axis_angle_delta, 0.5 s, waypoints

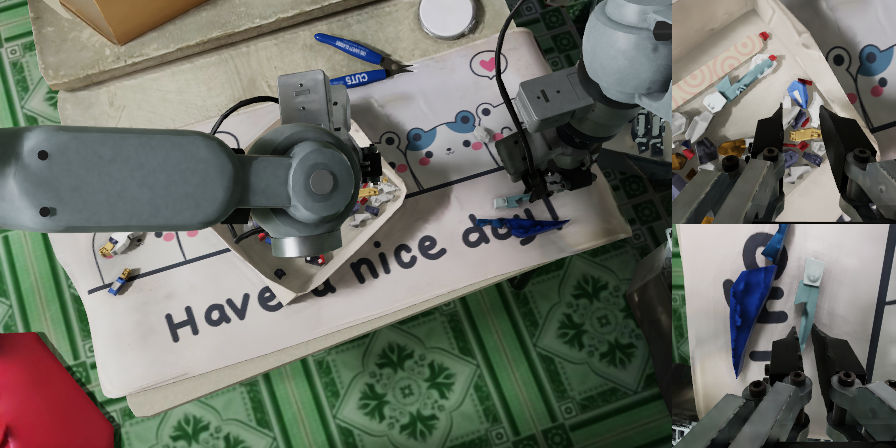R 474 -234 15, -14 12 -98, 93 36 -9, 10. L 493 -18 61, 40 -15 -90, 5 -98 18, 22. Camera 131 -9 980, 30 1 -95, 2 -100 0

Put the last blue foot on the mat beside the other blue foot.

right position: 0.0 0.0 0.0; rotation: -0.99 0.14 -0.05 0.1; gripper: 2.3
left position: 1.7 -0.3 -2.3; rotation: 0.08 -0.05 -1.00 0.7; gripper: 2.3
